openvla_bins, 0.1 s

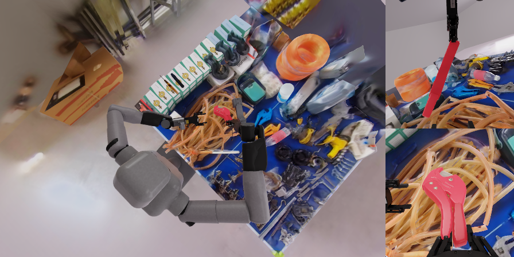R 230 -47 923, -5 -22 97, 99 -10 3, 23. L 80 -69 1047, 99 -14 5, 12 96 24, 53. Camera 1217, 0 -13 -99

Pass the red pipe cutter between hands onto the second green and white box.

125 127 128 129 126 126 0 128 128 128 128 128 128 188
